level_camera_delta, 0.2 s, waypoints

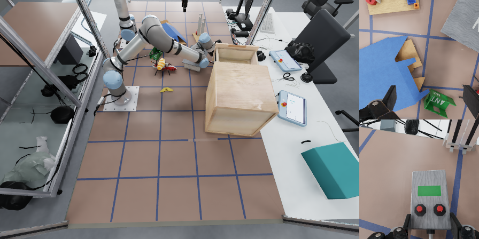R 372 948 1161, 57 80 18, 30 0 -95, 55. L 44 646 1390, -3 100 -4, 13 -3 -99, 89. Camera 993, 2 87 49, 100 -2 0

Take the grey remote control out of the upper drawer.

R501507500500500500460
